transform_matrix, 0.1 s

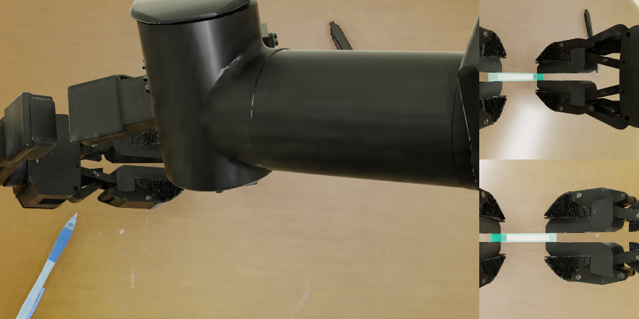R 368 -26 19, -2 10 -99, 97 22 0, 9. L 352 45 15, 17 -75 -64, -98 -22 0, 10. Camera 156 -196 846, 24 20 -95, 9 -98 -18
right matrix: -0.223 0.975 -0.020 0.368 0.969 0.224 0.100 -0.026 0.102 0.002 -0.995 0.019; gripper: 0.009
left matrix: 0.137 -0.976 0.170 0.352 -0.625 -0.218 -0.750 0.045 0.769 -0.004 -0.639 0.015; gripper: 0.010

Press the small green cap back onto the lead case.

right matrix: -0.229 0.973 -0.021 0.367 0.967 0.230 0.107 -0.023 0.109 0.004 -0.994 0.019; gripper: 0.007
left gripper: 0.006
